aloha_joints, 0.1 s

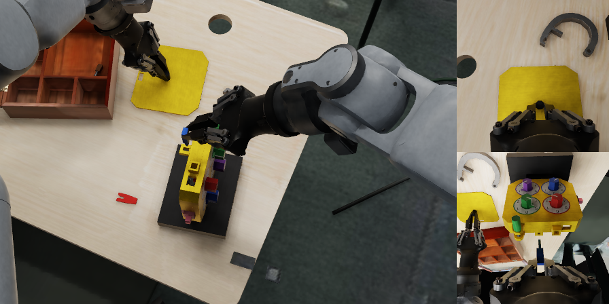R joints 34 74 -75 88 -107 25 29, 411 228 238, -15 70 -70, -98 -19 1, 12. L joints 150 54 -53 -42 -77 -15 54, 592 376 16, 9 -37 -92, -97 -23 0, 14. Camera 108 33 1015, 35 15 -92, 40 -92 0
[2.613, 0.947, -0.922, -0.728, -1.336, -0.263, 0.938, 0.16, 0.597, 1.294, -1.309, 1.544, -1.861, 0.428, 0.512, 0.13]

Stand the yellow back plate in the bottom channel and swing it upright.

[2.588, 0.941, -0.917, -0.750, -1.330, -0.254, 0.941, 0.00, 0.597, 1.294, -1.310, 1.544, -1.861, 0.428, 0.512, 0.00]
